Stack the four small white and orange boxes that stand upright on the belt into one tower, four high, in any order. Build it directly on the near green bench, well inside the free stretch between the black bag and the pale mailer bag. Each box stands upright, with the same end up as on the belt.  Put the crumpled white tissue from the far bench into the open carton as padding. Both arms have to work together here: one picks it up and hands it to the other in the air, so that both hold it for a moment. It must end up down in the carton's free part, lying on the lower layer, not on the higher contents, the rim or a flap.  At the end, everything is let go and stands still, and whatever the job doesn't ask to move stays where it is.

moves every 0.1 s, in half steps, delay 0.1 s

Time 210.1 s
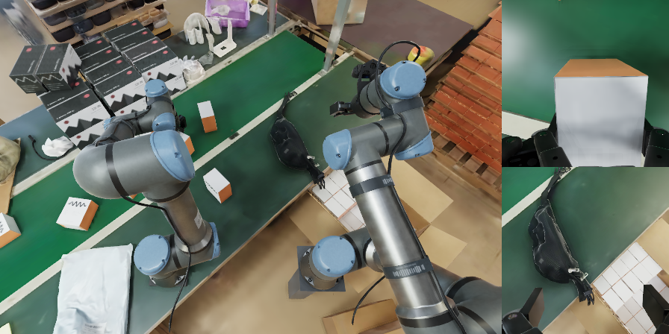C559 R577669394498588547600502500088 L419746428500600500551500586063

L500416500
L500458500
L500480500
hold
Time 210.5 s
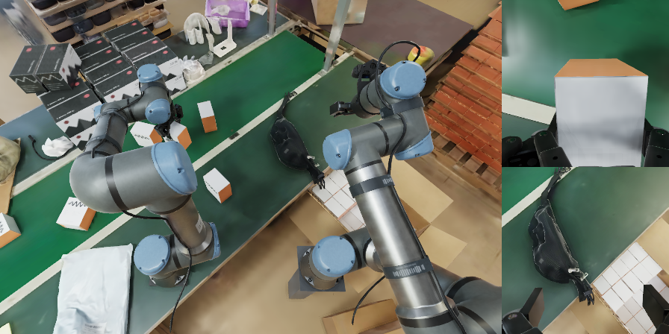C559 R577669394498588547600502500088 L419735428500600500551500586063

hold
L505476495
L511454487
L541436456500510500490
L568436428500520500490
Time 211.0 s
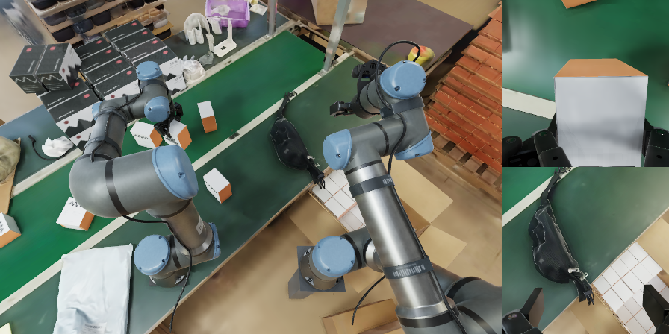C559 R577669394498588547600502500088 L422729425500600500551500586063

L592450400500530500490
L597466392500530500490
L601484385500532500490
L601488385500530500490
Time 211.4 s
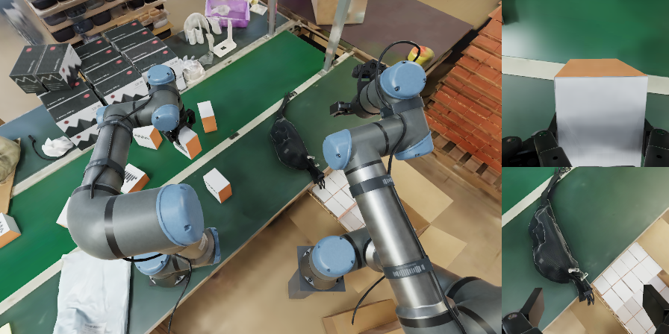C559 R577669394498588547600502500088 L439722406500600500567500574063

L603496385500522500490
L604500387500512500490
L594512397
L583520406
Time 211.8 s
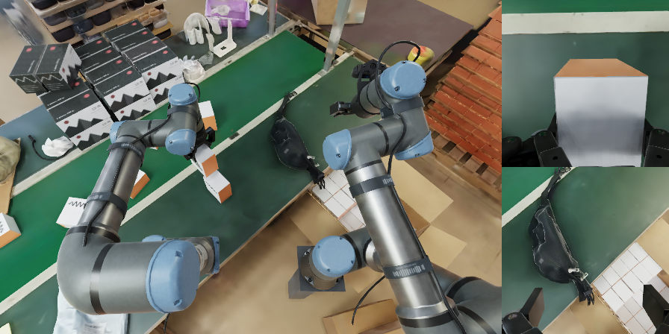C559 R577669394498588547600502500088 L458722386500600500574500567063

L551530442
L526534470
L505528497
L503518497
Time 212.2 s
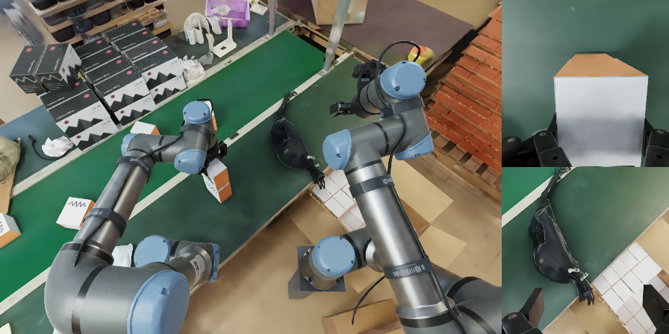C559 R577669394498588547600502500088 L465727378500600500574500567063

L500510500
L500508500
L500504500
hold
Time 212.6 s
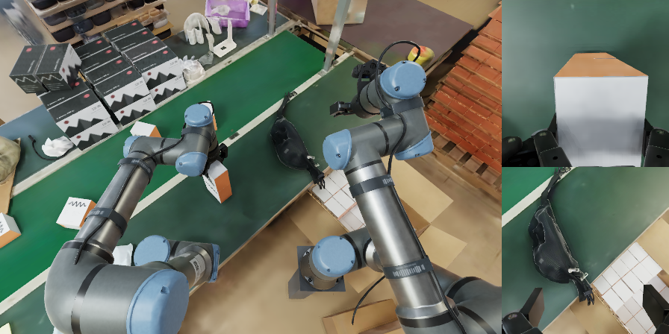C559 R577669394498588547600502500088 L465728378500600500574500567063

hold
hold
L500502500500500500525
L500500500500500500525
L500500500500500500525
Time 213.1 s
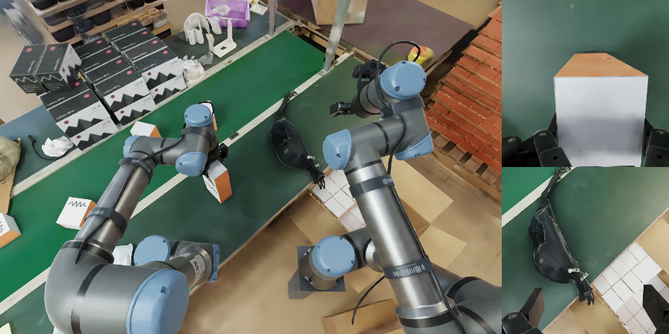C559 R577669394498588547600502500088 L465729378500600500574500567071

L500500500500500500517
L500478500
L500458500
L499426513
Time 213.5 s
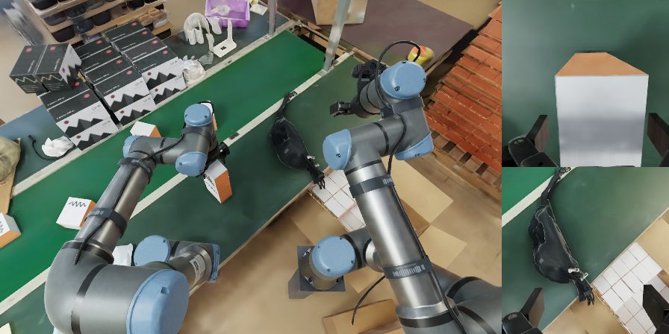C559 R577669394498588547600502500088 L465725378500600500574500567088

L495412526
L487416572
L480434611
L475460645500508500500
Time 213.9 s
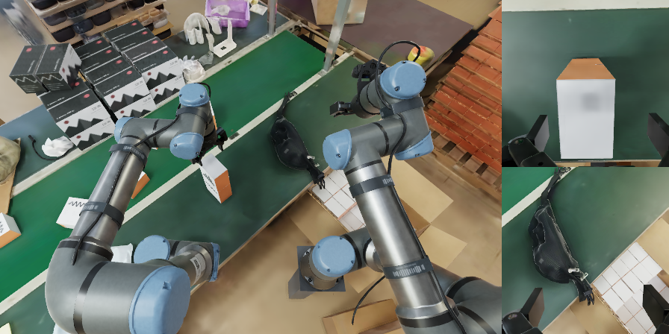C559 R577669394498588547600502500088 L463711389500600500574500567088

L474474649500516500500
L472492652500524500500
L471498654500524500500
L472514652500526500500
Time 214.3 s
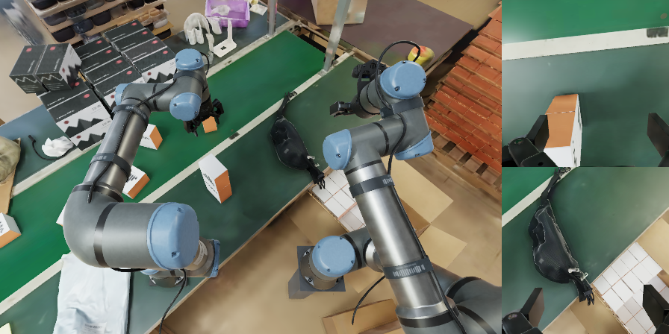C559 R577669394498588547600502500088 L458708416500600500582500557088

L472524652500526500500
L473544647500526500500
L473554645500526500500
L475572637500526500500
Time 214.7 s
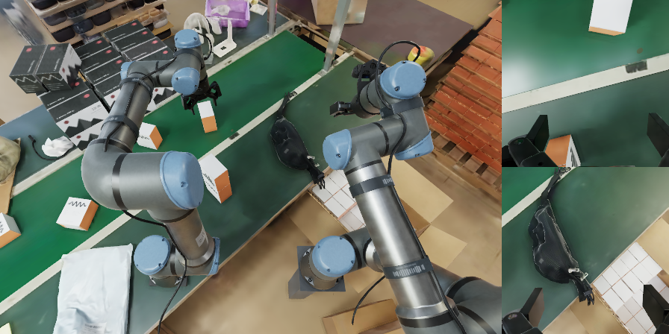C559 R577669394498588547600502500088 L453714443500600500590500543088

L476580632500526500500
L479588619500520500500
L480590611500516500500
L485572579500508500500
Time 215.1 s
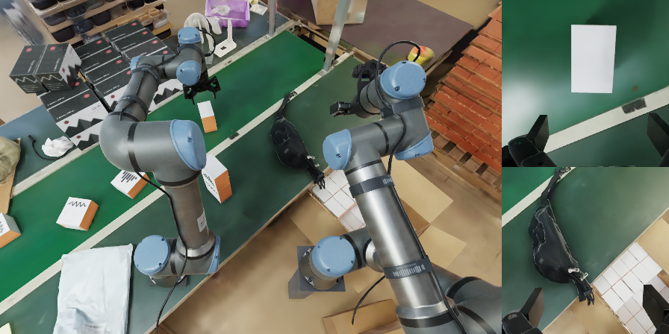C559 R577669394498588547600502500088 L449730466500600501595500530088

L488554556
L495524526
L497512513
hold
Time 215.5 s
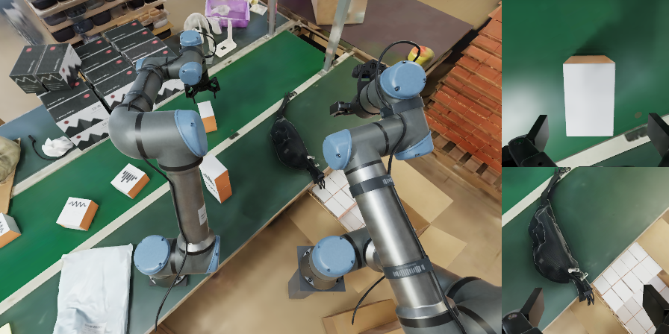C559 R577669394498588547600502500088 L448736473500600500596500529088

hold
L498516498
L495532495
L494562493
L494578493
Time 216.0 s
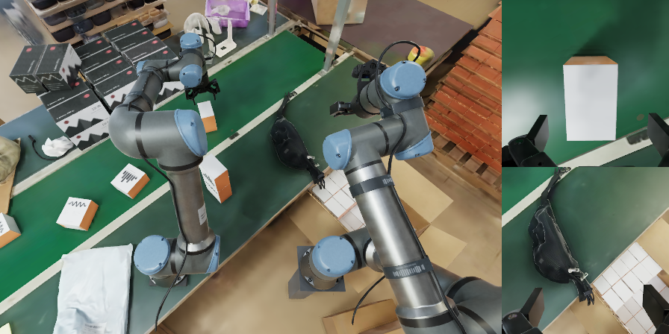C559 R577669394498588547600502500088 L447741472500600501596500529088

L497580495
L497570497
L500554500
L500544500
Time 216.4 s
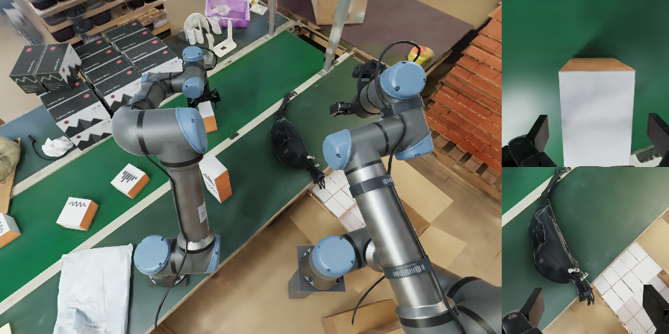C559 R577669394498588547600502500088 L447754472500600501596500529088

L500526500
L500516498
L500508498500502500460
L500506498498502500460
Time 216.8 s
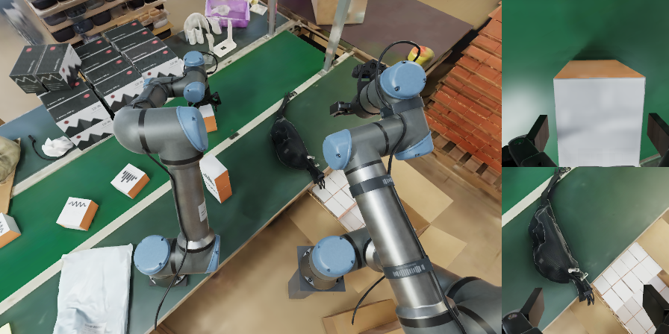C559 R577669394498588547600502500088 L447758472500600501596500528086

L500504498498500500460
L500502498498500500460
L500502498500500500460
L500502498500500500460
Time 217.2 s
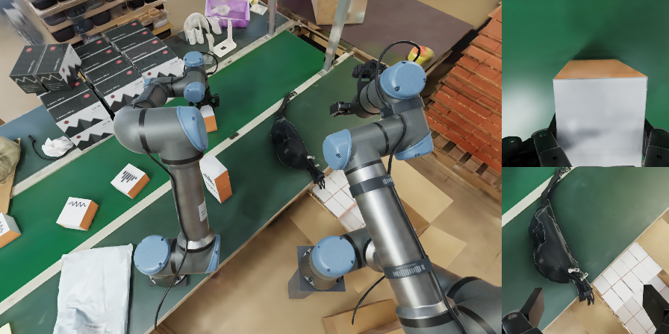C559 R577669394498588547600502500088 L446758472500600500596500528063

L502482498500500500460
L502462500
L500416500
L500386502
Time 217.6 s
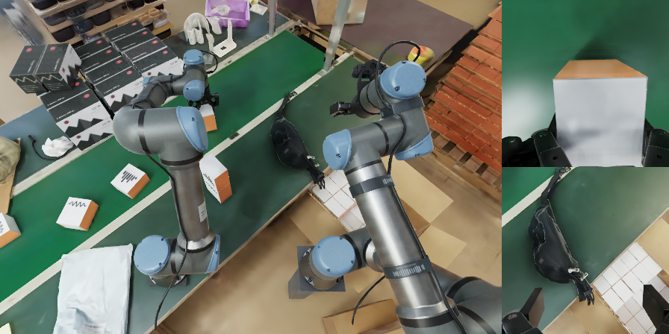C559 R577669394498588547600502500088 L447752472500600500596500528063

L500390500
L500416500
L500456500
L500476500
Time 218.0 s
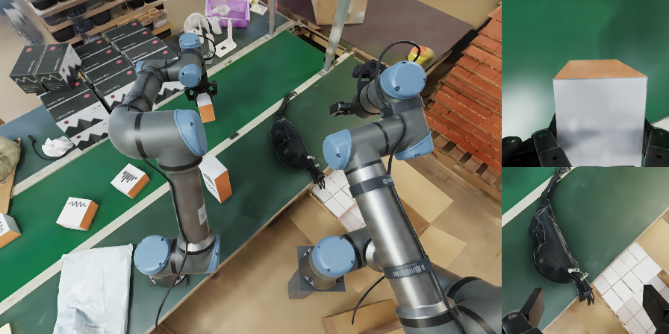C559 R577669394498588547600502500088 L447736472500600500596500528063

L500494500
L500496500
L500496500
hold
L500496500
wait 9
L501476496
L502452491
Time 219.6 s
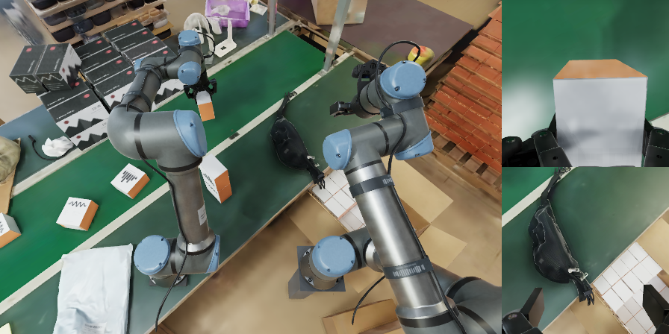C559 R577669394498588547600502500088 L447735472500600500596500528063

L508416461500494500490
L514398435500488500490
L521396401500478500490
L524408386500474500490
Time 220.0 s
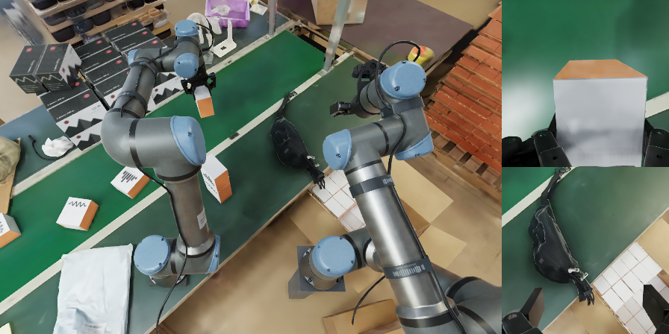C559 R577669394498588547600502500088 L449717462500600500594500534063

L525424372500470500490
L526428367500470500490
L527438363500470500490
L528442360500470500490
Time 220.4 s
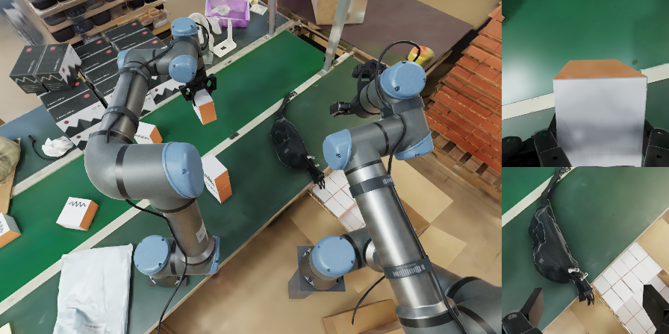C559 R577669394498588547600502500088 L453704438500600500586500552063

L528450359500470500490
L527454357500470500490
L529460354500480500490
L529462354500488500490
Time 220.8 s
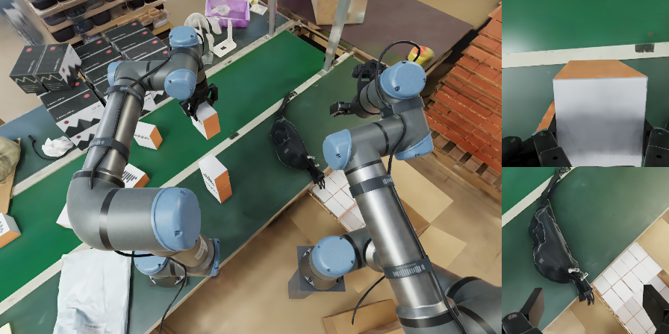C559 R577669394498588547600502500088 L458694411500600501575500566063

L529474352
L528484350
L525518374
L521542399
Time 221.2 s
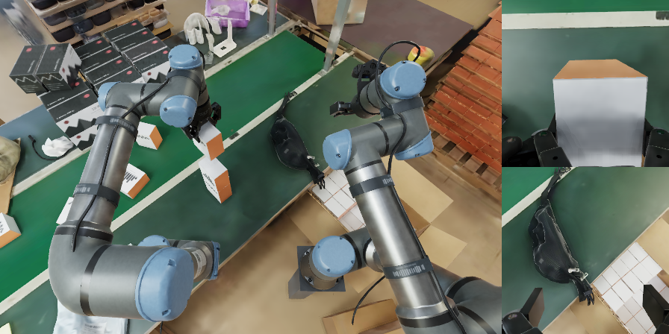C559 R577669394498588547600502500088 L464691385500600501574499567063

L511554448
L505548476
L500532500
L500522498
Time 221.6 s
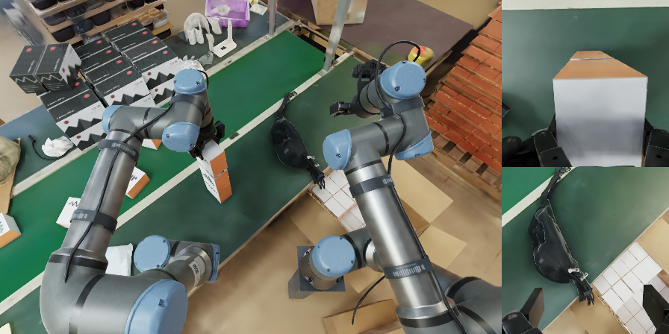C559 R577669394498588547600502500088 L465700378500600501574500567063

L500510500
L500510500
L500506502
L500504502
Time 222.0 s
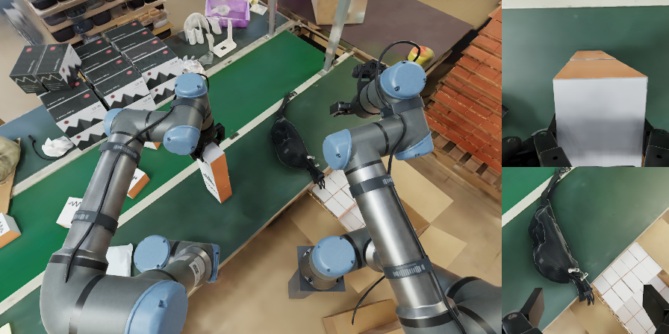C559 R577669394498588547600502500088 L465701378500600501574500567063

hold
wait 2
L500502500498500500525
L500502500498500500525
L500500500500500500525
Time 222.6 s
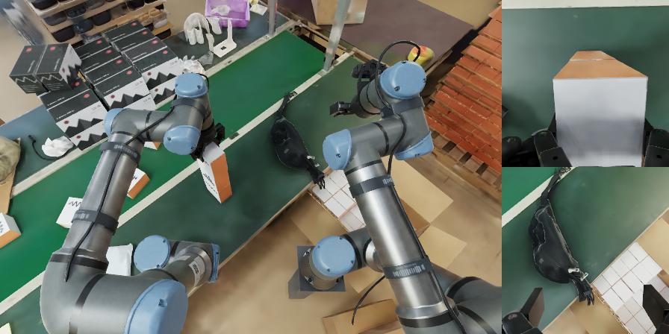C559 R577669394498588547600502500088 L465701378500600500574500567071

L500500500500500500516
L500480500
L500462498
L495426503
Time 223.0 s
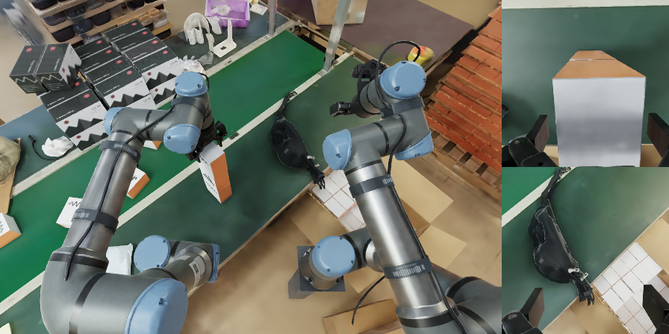C559 R577669394498588547600502500088 L465698378500600500574500567088

L488408509
L454422535
L426450555
L399494578500496500500
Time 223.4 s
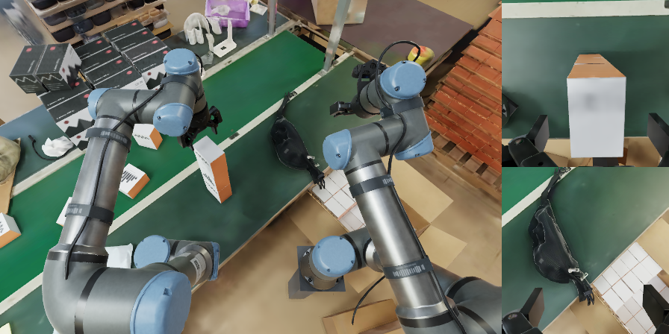C559 R577669394498588547600502500088 L458684383500600500574500567088

L392514584500494500500
L387538589500486500500
L388546586500480500500
L390554586500474500500
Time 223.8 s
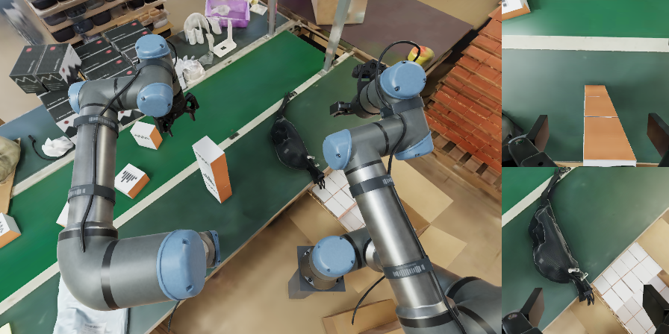C559 R577669394498588547600502500088 L438689399500600501568500573088

L394560583500474500500
L395566581498474500500
L395568581498474500500
L397574578500476498500
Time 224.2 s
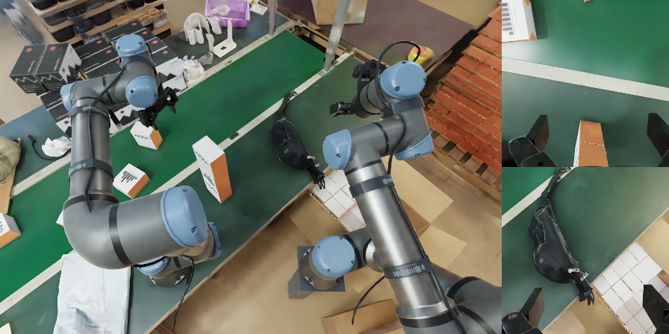C559 R577669394498588547600502500088 L418700415499600500555500583088

L397574580500476500500
L400580577500474500500
L402582575500474500500
L404586573500474500500
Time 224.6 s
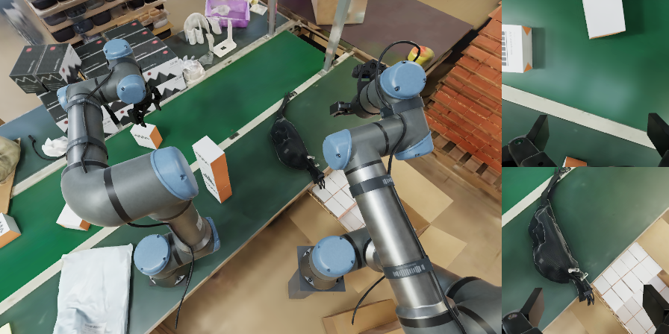C559 R577669394498588547600502500088 L400714429499600500541500591088

L406588574500476500500
L411588569500482500500
L416586564500488500500
L439566546
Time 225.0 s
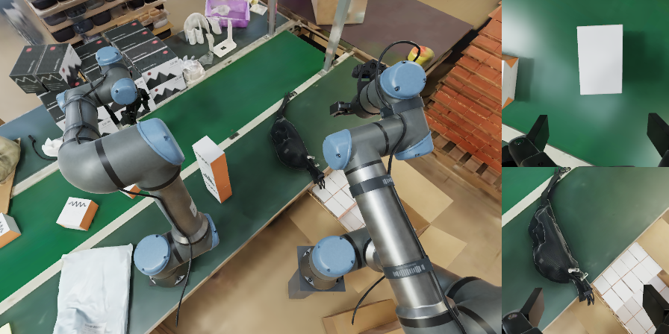C559 R577669394498588547600502500088 L383730442499600500530500595088

L458546534
L481520515
L491510506
hold
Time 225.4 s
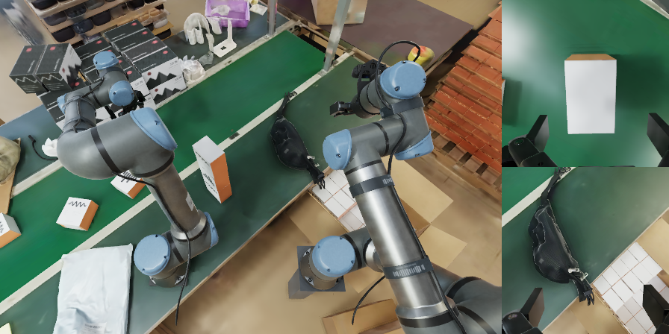C559 R577669394498588547600502500088 L378736446499600500529500596088

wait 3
L500518498
L497534497
L497560495
L497576495
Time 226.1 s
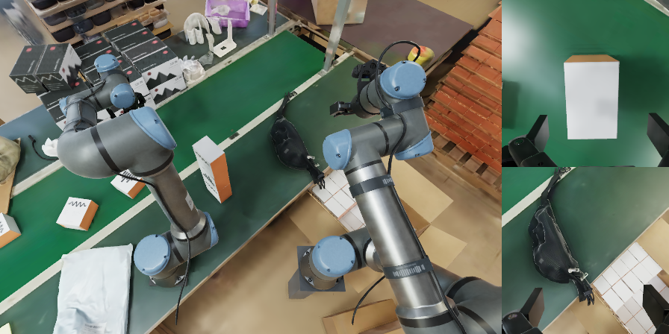C559 R577669394498588547600502500088 L378741446499600500529500596088

L499578496
L500570500
L500552500
L500542500
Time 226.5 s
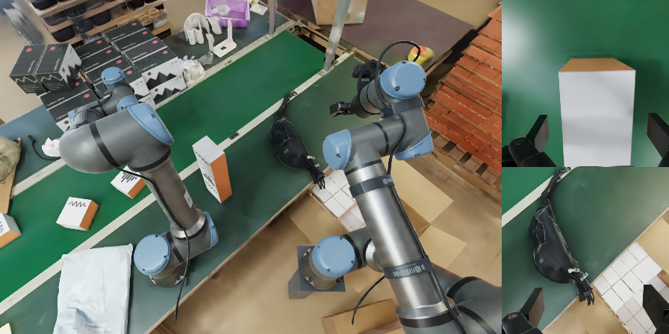C559 R577669394498588547600502500088 L377755445499600500529500596088

L500524500
L500516500
L500506500500500498460
L502504500500500498460
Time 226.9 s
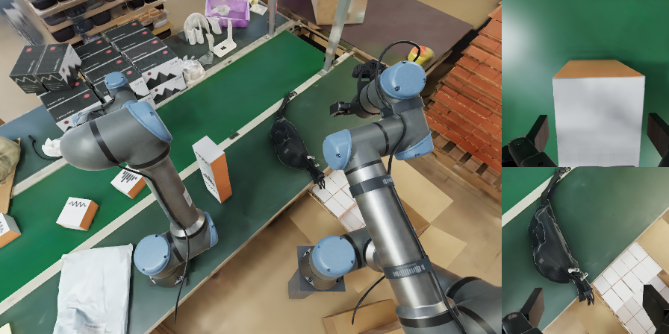C559 R577669394498588547600502500088 L377758445499600500529500596086

L502500500500500500460
L500500500500500500460
L500500500500500500460
L500500500500500500460
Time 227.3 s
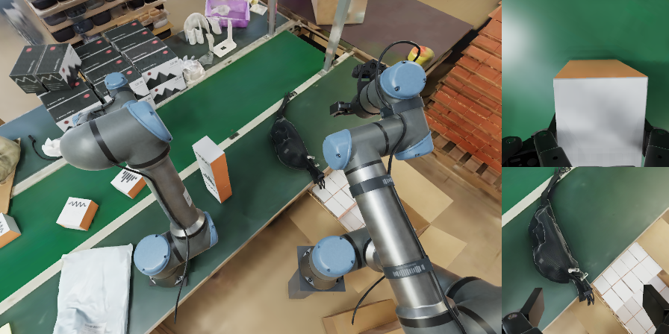C559 R577669394498588547600502500088 L377758445500600500529500596063

L500480500500500500460
L500460500
L500416500
L500386502
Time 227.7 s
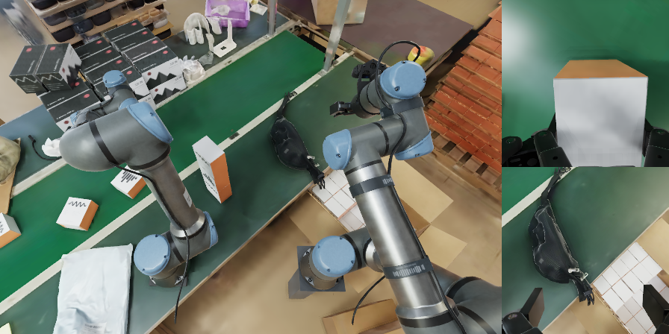C559 R577669394498588547600502500088 L378752445500600500529501596063

L500390502
L500414502
L500456500
L500476502
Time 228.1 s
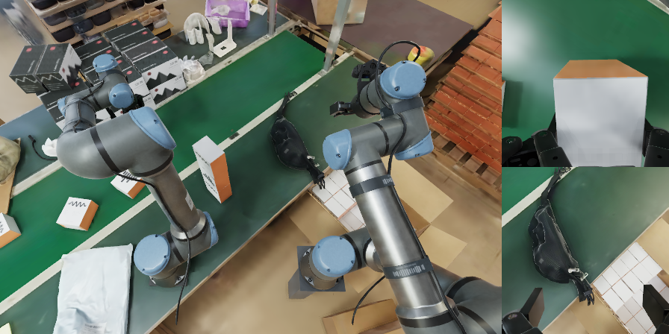C559 R577669394498588547600502500088 L377736445500600500529500596063

L500496500
L500496500
L500496500
L500496502
L500496502
L500496500
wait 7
L505476497
L509452496
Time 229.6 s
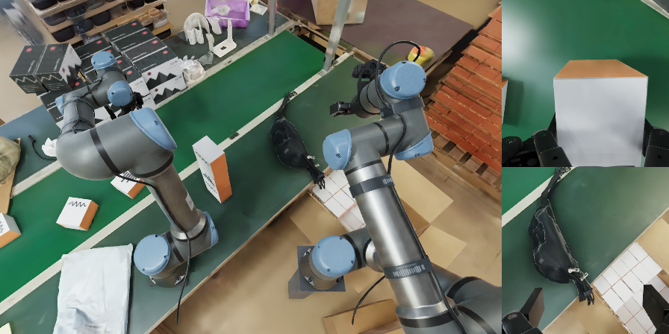C559 R577669394498588547600502500088 L378735445500600500529500596063

L529412481500504500490
L546390467500508500490
L570380447500518500490
L579386441502524500490
